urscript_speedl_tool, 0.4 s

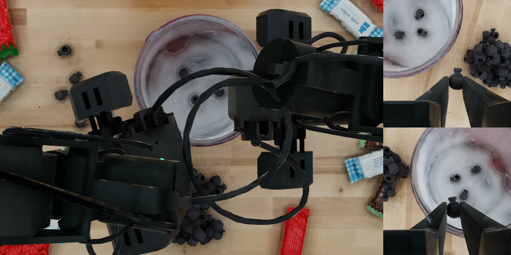R 71 601 37, -50 86 -1, -1 0 100, 12. L -47 593 -25, 34 94 9, 29 -1 -96, 12. Camera 713, 1 100 2, 100 -1 0

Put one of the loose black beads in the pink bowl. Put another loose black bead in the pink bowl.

speedl(in_tool([0.001, 0.013, 0.023, 0.00, 0.00, 0.00]), a=5) # right
rq_move(255) # right
speedl(in_tool([0.024, -0.045, 0.023, -0.21, 0.33, 0.47]), a=5) # left
rq_move(255) # left
